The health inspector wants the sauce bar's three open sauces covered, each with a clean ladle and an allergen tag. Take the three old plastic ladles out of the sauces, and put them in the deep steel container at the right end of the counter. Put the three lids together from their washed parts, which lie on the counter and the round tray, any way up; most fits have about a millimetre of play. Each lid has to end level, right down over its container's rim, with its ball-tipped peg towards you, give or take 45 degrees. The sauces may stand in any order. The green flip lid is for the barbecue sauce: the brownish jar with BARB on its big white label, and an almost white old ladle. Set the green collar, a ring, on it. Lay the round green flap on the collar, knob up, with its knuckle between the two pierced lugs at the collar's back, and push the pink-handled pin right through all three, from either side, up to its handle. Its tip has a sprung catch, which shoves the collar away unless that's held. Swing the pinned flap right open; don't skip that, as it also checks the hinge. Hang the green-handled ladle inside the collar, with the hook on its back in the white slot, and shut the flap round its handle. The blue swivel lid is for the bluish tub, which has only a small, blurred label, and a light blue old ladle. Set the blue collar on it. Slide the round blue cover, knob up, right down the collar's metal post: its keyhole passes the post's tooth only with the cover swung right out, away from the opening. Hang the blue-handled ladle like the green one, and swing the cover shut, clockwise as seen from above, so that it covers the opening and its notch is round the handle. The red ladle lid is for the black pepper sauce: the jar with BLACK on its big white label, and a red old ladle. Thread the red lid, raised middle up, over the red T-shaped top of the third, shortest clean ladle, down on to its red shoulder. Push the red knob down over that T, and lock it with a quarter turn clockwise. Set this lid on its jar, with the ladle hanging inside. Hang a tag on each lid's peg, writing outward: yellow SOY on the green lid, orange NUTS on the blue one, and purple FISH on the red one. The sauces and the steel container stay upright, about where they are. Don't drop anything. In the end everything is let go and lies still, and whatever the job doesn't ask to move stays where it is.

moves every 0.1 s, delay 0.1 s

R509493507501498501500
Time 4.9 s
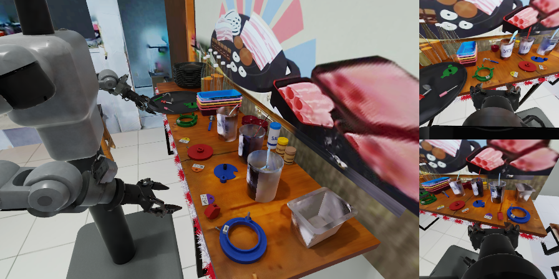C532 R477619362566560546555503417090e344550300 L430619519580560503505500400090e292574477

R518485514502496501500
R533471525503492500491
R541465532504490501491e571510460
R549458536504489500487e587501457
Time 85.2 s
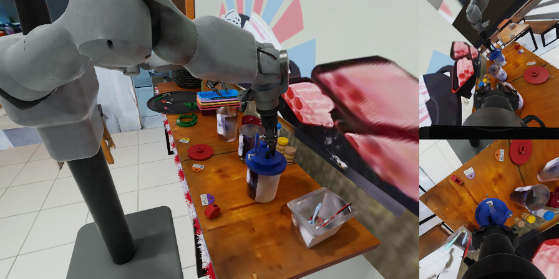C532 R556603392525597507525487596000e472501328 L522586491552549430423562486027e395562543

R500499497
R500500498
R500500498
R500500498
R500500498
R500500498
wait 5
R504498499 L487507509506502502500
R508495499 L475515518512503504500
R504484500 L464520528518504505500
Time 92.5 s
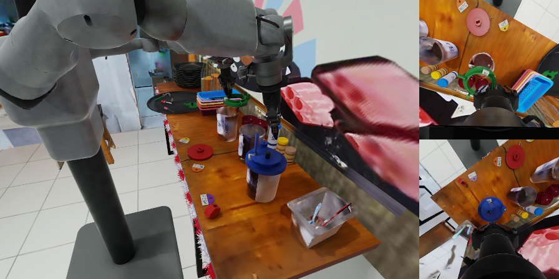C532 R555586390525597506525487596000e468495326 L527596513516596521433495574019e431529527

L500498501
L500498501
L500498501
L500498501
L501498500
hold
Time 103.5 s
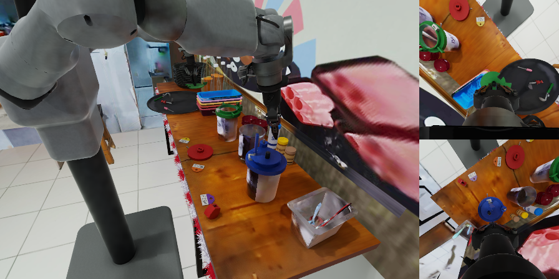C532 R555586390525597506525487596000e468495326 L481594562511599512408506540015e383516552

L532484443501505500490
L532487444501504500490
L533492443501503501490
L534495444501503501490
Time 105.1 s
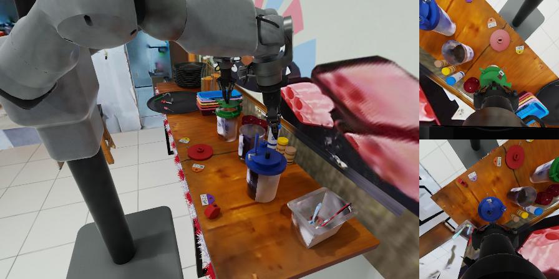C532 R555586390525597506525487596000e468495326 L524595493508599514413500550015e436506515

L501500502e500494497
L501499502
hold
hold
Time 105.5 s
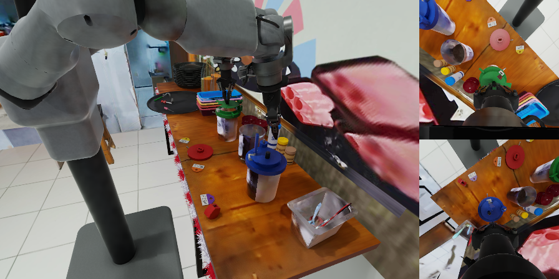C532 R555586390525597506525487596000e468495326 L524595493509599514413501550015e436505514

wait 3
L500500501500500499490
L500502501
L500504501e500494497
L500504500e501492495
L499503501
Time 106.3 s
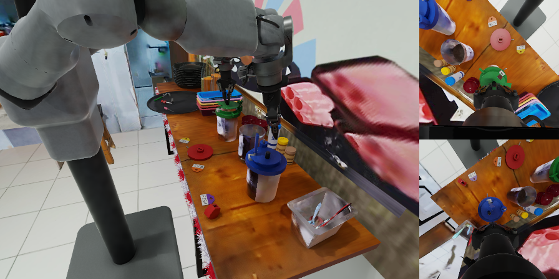C532 R555586390525597506525487596000e468495326 L524596493510599514413502550015e436504514

L500504501
L499504500
L499505500
L500505500
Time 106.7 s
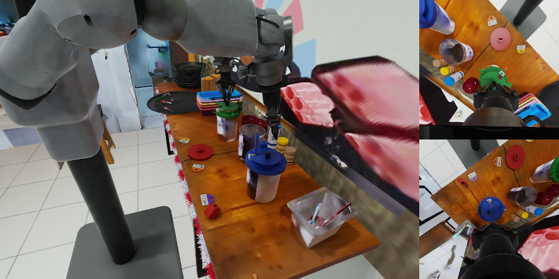C532 R555586390525597506525487596000e468495326 L524598493510599514413502550015e436503513

L499507501e501497497
L500505501e501495496
L499503501
L500503500
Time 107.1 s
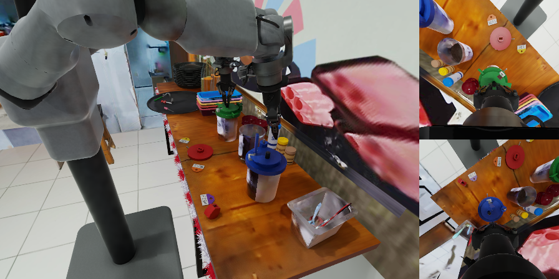C532 R555586390525597506525487596000e468495326 L524600493510599514413501550015e437503513

L500502500
L499502500
L499502500
L499502500
L499502500
L499502500
L500500500
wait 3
L500500500500500500514
L500500500500500500514
L500500500500500500512
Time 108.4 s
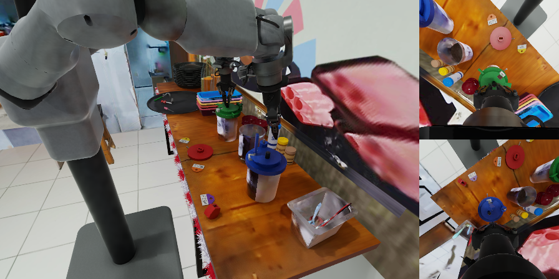C532 R555586390525597506525487596000e468495326 L524600493510599514413501550020e437503512

hold
hold
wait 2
L499487498
L498476497
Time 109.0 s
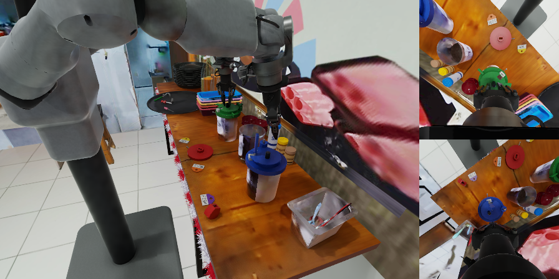C532 R555586390525597506525487596000e468495326 L524599493509599514413501550027e436502513

L496469497
L493471499499498500500
L486483508499495500500
L480495516498492499500
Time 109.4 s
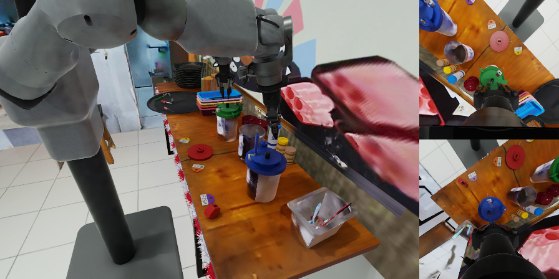C532 R555586390525597506525487596000e468495326 L521588494510599514411502546027e432497516

L468508529497488500500
L460515537497485500500e467495533
L454519542496483500500e462497536
L452518542496483500500
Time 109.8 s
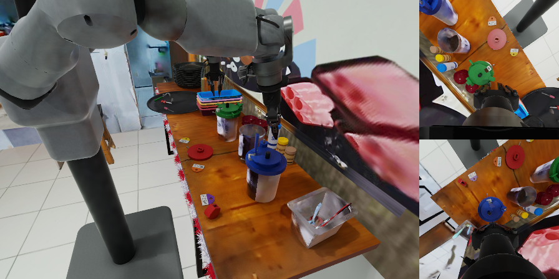C532 R555586390525597506525487596000e468495326 L507593508508599511404505526027e420496528

L452518543496483500500
L452519541496483500500
L452519541496483500500
L453519542496483501500
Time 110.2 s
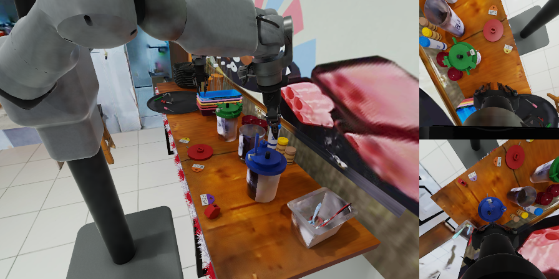C532 R555586390525597506525487596000e468495326 L490599525507599508400507503027e404499540

L454518543496482500500
L454518544496482499500e448524523
L453518543496482500500e447527520
L454518541495482500500
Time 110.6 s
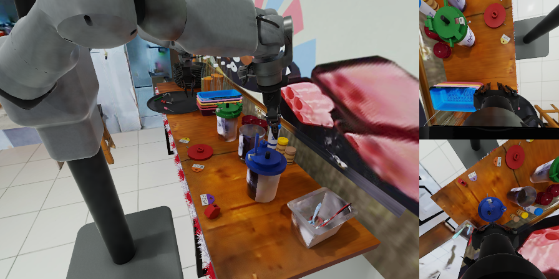C532 R555586390525597506525487596000e468495326 L468608545505600503404506473027e381508550

L456517542495482499500
L455518544496482499500
L455517545496482500500
L454517544496481500500
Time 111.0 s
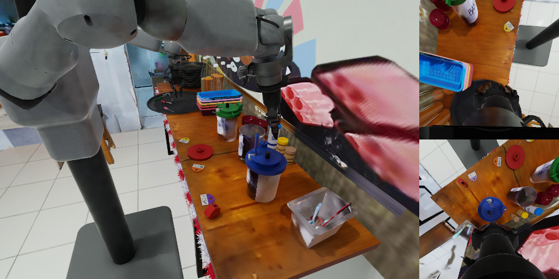C532 R555586390525597506525487596000e468495326 L449615563506600498414504449027e361518553

L456517544497482499500
L457517543496483499500
L461515540496484500500
L462514539497484500500
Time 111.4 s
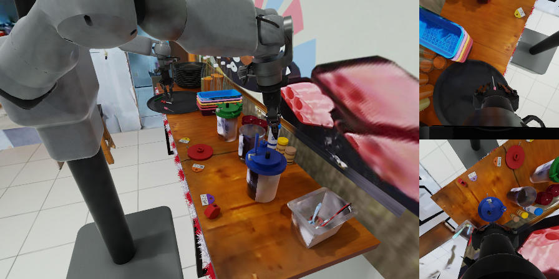C532 R555586390525597506525487596000e468495326 L432622580508600494429502430027e348526552

L472511529498488500500
L478508522498491500500
L490503510499496500500
L496502504
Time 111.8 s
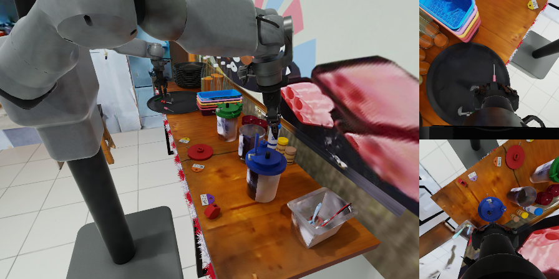C532 R555586390525597506525487596000e468495326 L424625588509599493438500422027e344529551

hold
hold
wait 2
L500511498
L502523497500502500500
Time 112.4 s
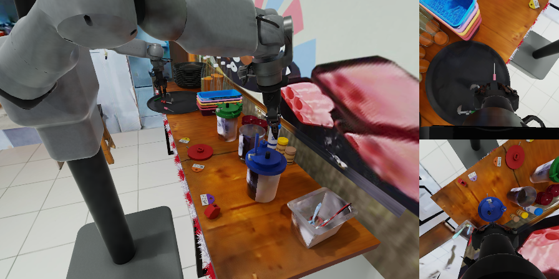C532 R555586390525597506525487596000e468495326 L424627588510599493439501421027e345528552

L500531496500503501500
L500532497500503501500
L498527497
L497521499
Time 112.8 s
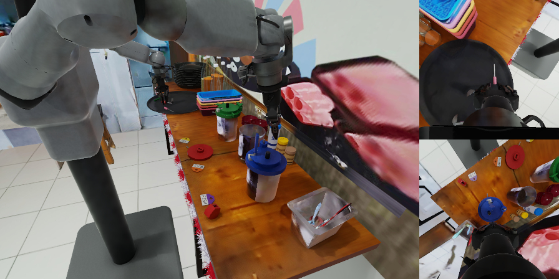C532 R555586390525597506525487596000e468495326 L425639587509599493435500424027e350526553

L499516499
L500514499
L499508500500500500473
L498502500500500500473
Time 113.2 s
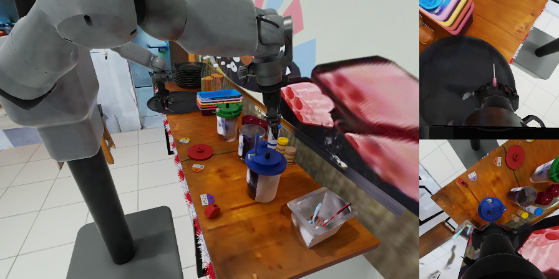C532 R555586390525597506525487596000e468495326 L425644586509599493435500424017e353525553

L499500501500500500483
L500500501500500500488
L500500500500500500488
L500500500500500500488
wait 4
R496501512503504502514 L500488500
R493502524506508503506 L500475500
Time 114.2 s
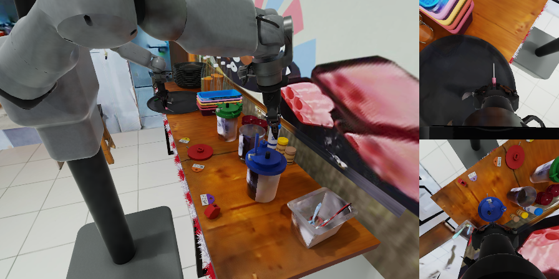C532 R555586391525597507526486596001e468495326 L424644587509599493435500424013e352526553

R488504542510513506506 L507464497
R483506554513517509500 L512459495500502498490
R482507561512518511500 L527461487500504497490
R482507562512518513500 L537466481501505496490
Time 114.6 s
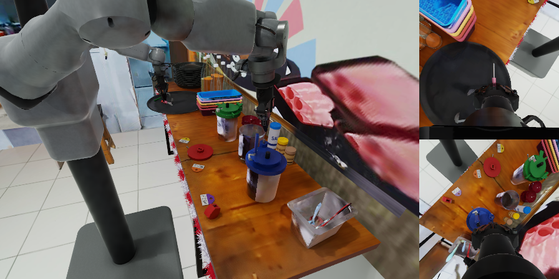C532 R549587411516597519552475582005e472496333 L428628585509599492434500425013e349526552

R482507564511518514508 L547467474501508496490
R481507562511519514508 L552467470501509496490
R481508564510519514510 L555466469502509496490e528488503
R481508563510518515506 L553468470502509496490e529490502
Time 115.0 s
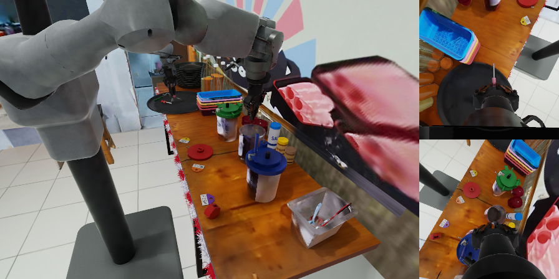C532 R542589434505595530575476562012e477500343 L445617575513599493427505431013e356521553

R481507562510517515507 L553471469501509496490
R482507560509517516505 L554472469501509496490
R485507551507514515505 L555475470502509496490
R487506543505511513500 L556478470502509496490
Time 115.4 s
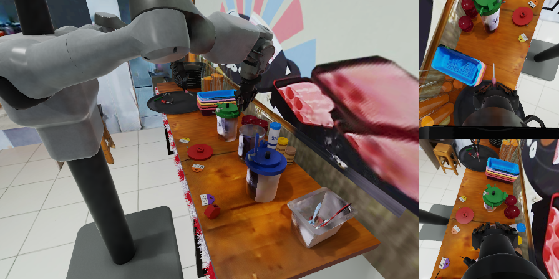C532 R534591460493589544593490535020e482507355 L471604561518598493419511443013e372515553

R491504530503508510500 L557484469501509496490
R493503523502505507500 L558487469501509496490e545497491
R497502511501502503500 L557492469502509496490e545502489
R498501504 L559495468501509495490
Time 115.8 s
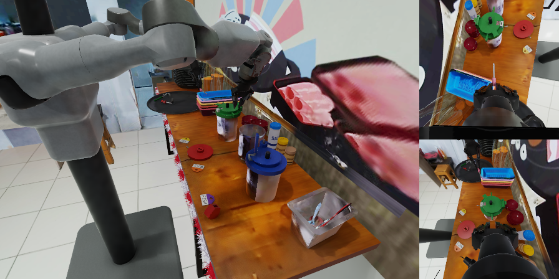C532 R532592469488587548596499527022e483510362 L494599548523597492412517455013e391512549

L559498468501509495490
Re499494503 L558500470502509496490
Re499493504 L555501471502508496490
L552500473501507496490e542512476
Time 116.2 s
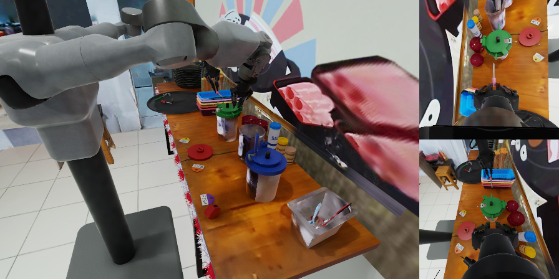C532 R531592469487587548596499527022e483510363 L515599536527596491408523467013e408512542

L541502479500506497490e533514480
L532504483500504498490
L518506489
L509508490
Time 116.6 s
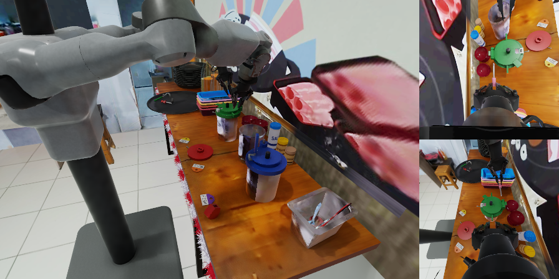C532 R532592469488587548596499527022e483509363 L531600526530595489407526475013e421516534

L502505496
L500501498
hold
hold
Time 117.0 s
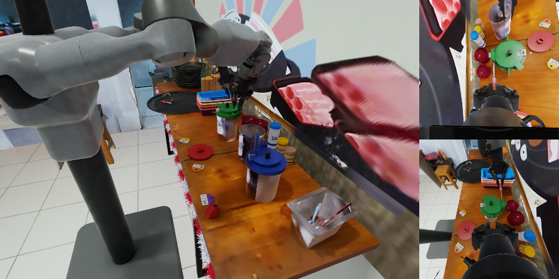C532 R532592469488587548596499527022e483509363 L532602525530595490407526474013e423517533

hold
hold
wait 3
R499508505
R499515510
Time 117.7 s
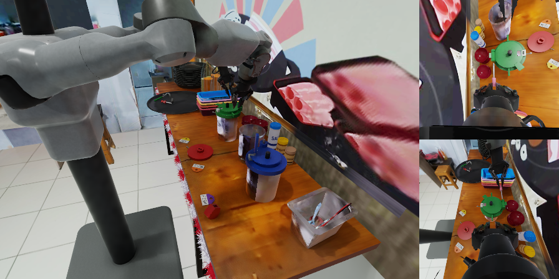C532 R532592469488587548596499527022e483510364 L532602525530595490407526474013e423517533

R497523513499500502500
R497525515
R496523513
R496520510
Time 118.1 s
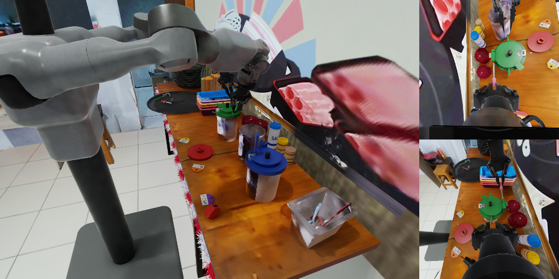C532 R531601475487587547596500527022e484514369 L532602525530595490407526474013e423517533

R498515506
R498512505
R499507503500501500478
R499504501500500500478
